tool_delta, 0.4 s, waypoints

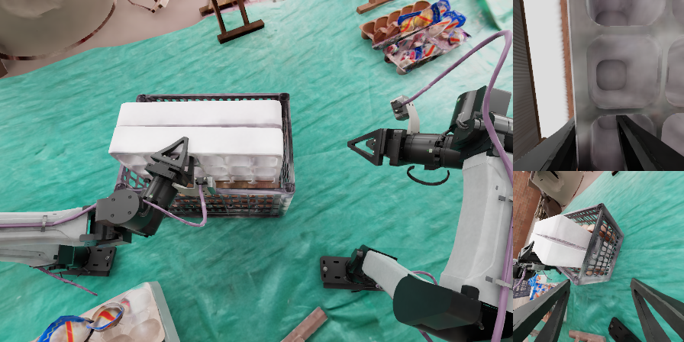R 219 472 257, -68 60 43, 73 60 33, 79. L -166 479 257, 36 1 93, 0 100 -1, 42. Camera 788, -2 92 38, 100 2 0

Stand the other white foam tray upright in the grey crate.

R499499500500500500501 L499491486503500501500
